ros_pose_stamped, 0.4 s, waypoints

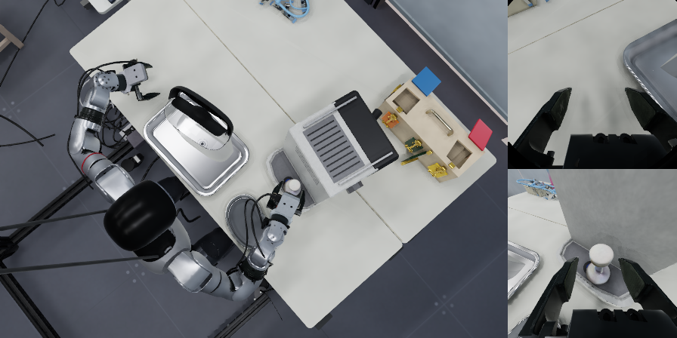R 335 -154 105, 83 38 -41, 41 -91 -3, 60. L 256 374 55, 72 -25 -65, -43 -89 -13, 82. Camera 163 -183 1356, 10 11 -99, 74 -67 0
right_pose: {position: {x: 0.3353, y: -0.1544, z: 0.1054}, orientation: {x: -0.822, y: -0.168, z: -0.530, w: 0.124}}
right_gripper: {position: 0.0598}
left_pose: {position: {x: 0.2559, y: 0.3735, z: 0.0546}, orientation: {x: 0.878, y: -0.228, z: 0.418, w: 0.034}}
left_gripper: {position: 0.0818}

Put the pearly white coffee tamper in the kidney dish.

right_pose: {position: {x: 0.3448, y: -0.1494, z: 0.1041}, orientation: {x: -0.819, y: -0.167, z: -0.536, w: 0.120}}
right_gripper: {position: 0.0202}
